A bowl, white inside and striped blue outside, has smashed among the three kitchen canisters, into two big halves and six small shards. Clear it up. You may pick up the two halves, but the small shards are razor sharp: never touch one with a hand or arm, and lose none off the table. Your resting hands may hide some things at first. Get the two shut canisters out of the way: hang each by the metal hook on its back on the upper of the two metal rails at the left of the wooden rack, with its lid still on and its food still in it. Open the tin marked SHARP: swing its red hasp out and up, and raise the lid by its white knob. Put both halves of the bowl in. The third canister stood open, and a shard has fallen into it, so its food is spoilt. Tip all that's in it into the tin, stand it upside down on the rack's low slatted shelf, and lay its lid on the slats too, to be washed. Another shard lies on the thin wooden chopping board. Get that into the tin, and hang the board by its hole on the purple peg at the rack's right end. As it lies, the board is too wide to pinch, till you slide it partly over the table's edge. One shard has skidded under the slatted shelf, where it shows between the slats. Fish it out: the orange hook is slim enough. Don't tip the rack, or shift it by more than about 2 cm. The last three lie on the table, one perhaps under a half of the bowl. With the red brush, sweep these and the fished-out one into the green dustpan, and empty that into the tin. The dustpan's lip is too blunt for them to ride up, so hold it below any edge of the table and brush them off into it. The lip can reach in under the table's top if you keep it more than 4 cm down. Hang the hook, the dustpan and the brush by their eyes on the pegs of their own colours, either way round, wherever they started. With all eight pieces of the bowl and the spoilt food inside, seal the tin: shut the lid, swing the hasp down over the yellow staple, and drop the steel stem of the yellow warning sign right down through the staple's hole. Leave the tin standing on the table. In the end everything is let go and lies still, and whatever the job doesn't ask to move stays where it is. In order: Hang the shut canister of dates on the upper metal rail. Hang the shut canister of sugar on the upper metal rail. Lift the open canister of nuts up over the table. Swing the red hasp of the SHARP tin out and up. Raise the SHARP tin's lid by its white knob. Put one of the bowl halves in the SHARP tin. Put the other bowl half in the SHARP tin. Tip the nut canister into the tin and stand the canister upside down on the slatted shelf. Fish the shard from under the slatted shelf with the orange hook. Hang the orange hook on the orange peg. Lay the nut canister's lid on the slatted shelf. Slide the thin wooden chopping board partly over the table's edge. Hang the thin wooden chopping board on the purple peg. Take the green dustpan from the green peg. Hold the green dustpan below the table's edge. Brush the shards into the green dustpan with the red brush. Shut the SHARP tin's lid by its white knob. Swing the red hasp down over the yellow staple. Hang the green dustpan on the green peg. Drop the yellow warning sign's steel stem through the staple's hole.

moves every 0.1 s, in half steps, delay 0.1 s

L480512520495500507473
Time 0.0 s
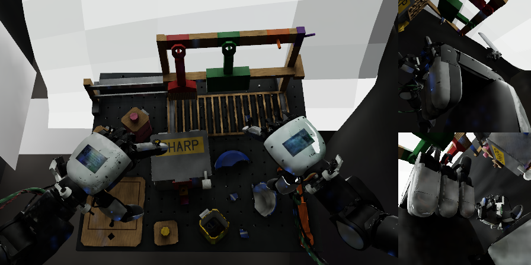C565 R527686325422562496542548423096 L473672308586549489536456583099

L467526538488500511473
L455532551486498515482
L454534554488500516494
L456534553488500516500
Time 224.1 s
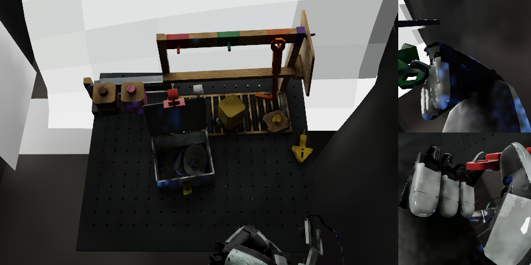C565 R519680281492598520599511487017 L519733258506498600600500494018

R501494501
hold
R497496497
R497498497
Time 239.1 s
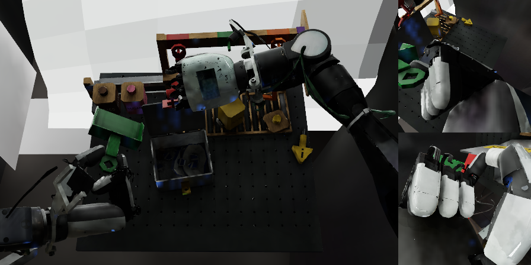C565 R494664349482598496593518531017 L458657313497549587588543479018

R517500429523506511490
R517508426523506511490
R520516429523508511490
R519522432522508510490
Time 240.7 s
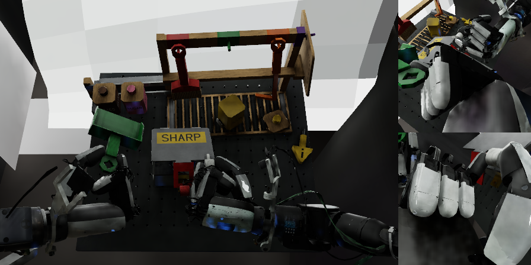C565 R500683315465566567593518532017 L458657313497549587588543479018

R500536492505504506490
R502528496509504508490
R501528499509504508490
R501530499507504505490
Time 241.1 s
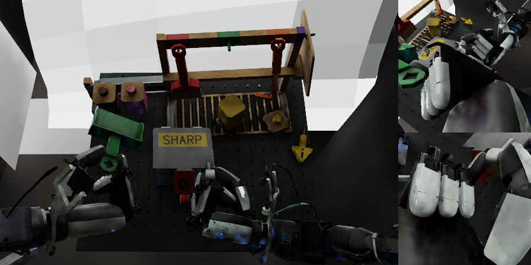C565 R501688313464559572593519531017 L458657313497549587588543479018

R500524500505502503490
R501514501
R503512503503502503490
R503512503507504505490
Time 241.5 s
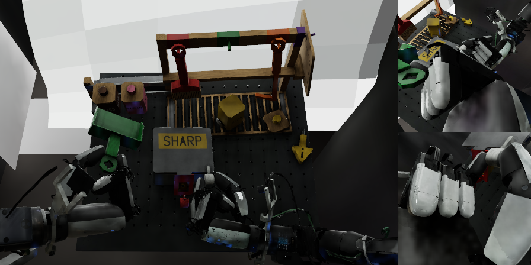C565 R500692313463556574593519532017 L458657313497549587588543479018

R503516503507504505490
R501518504505504503490
R501510504
R503504506
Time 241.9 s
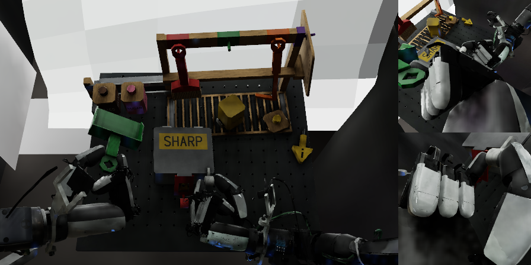C565 R500695312464552578593518531017 L458657313497549587588543479018

R504500504
R504498504
R504498504
R504498504
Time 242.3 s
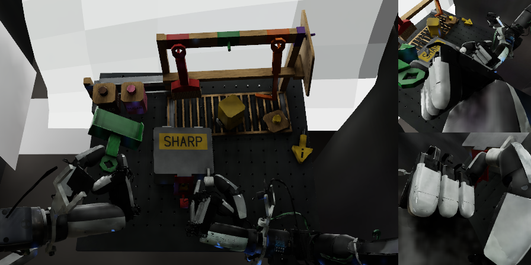C565 R500695312464552578593519531017 L458657313497549587588543479018

R504498504
R504498504
R504500504
R503500503
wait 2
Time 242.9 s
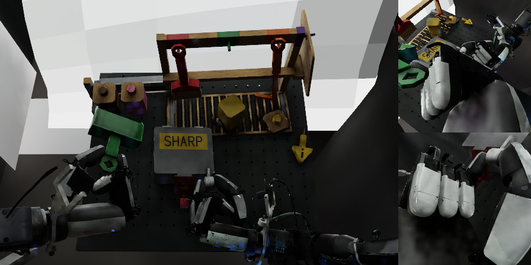C565 R500695312464552577593519531017 L458657313497549587588543479018

hold
R497500503499500496490
R494500503499500490490
R493502501499500487490
R492502500501500486490
R493502498501500486490
R493500498501500486490
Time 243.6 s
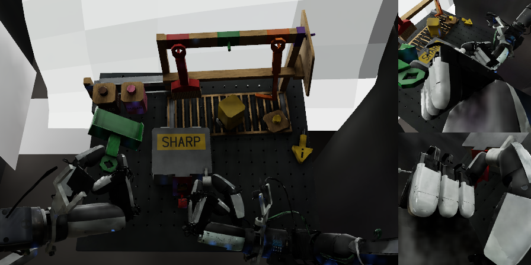C565 R499695312468554578595511531017 L458657313497549587588543479018

R492500497501498486490
R493502498501498486490
R496502498500500492490
hold
